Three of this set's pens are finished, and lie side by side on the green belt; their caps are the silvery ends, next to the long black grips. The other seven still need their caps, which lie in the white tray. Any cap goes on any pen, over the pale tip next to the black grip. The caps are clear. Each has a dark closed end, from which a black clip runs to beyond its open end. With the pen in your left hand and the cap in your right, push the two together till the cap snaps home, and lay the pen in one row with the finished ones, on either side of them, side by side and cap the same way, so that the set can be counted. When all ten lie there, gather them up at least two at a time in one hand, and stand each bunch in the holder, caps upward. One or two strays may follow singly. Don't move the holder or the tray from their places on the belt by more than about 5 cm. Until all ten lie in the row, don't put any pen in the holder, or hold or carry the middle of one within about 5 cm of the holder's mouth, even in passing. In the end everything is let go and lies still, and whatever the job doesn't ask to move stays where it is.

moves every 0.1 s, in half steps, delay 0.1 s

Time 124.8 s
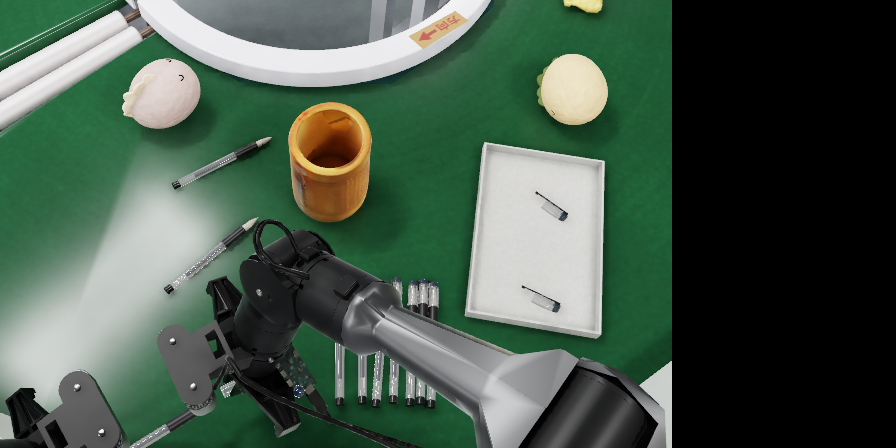C563 R475699305472595485547500412012 L445698284531593522444499583005

R494500498 L505500504
R497500497 L505500504
R497500497 L502500504
L502500504
R497500497
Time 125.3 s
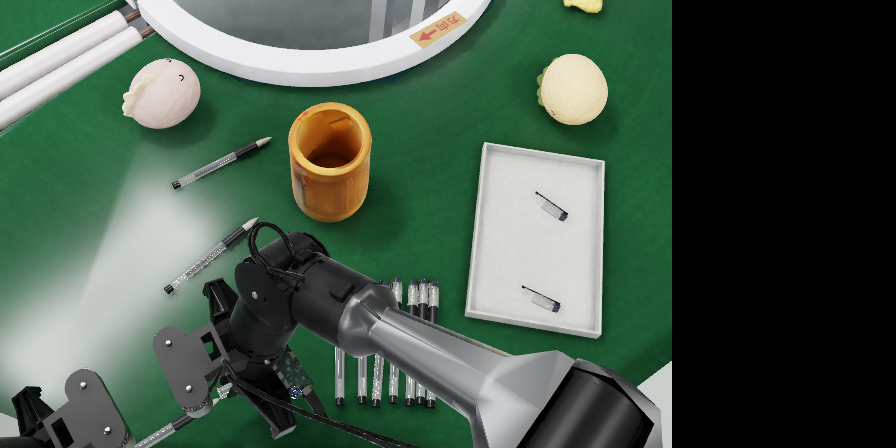C563 R474699304472595485547500412012 L446699284531593521444500583005

R497498497
R495498496
R494498498 L500498503
R494498498 L502498504
R491498495 L505498507
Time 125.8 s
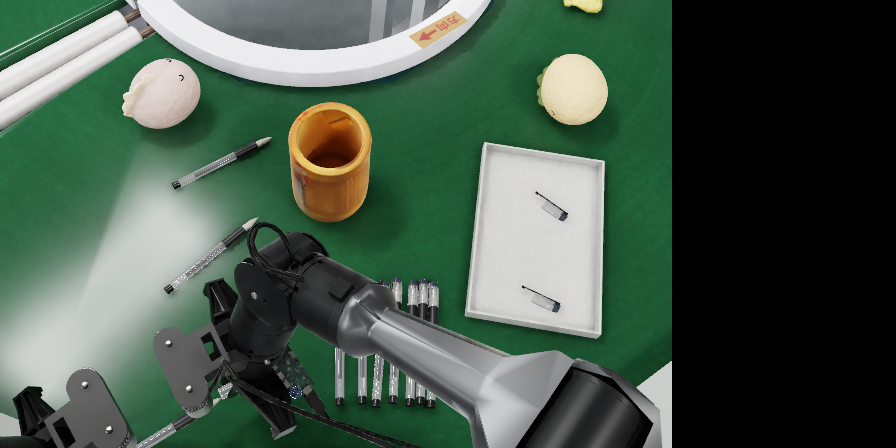C563 R474699304472595485547500412012 L446699284531593521443500582005

R488498492 L506498508
R485498490502494501490 L509498511
R481496489500488503490 L512496513
R476492487500484503490 L515496513
R473490485500484506490 L515494516505500497496
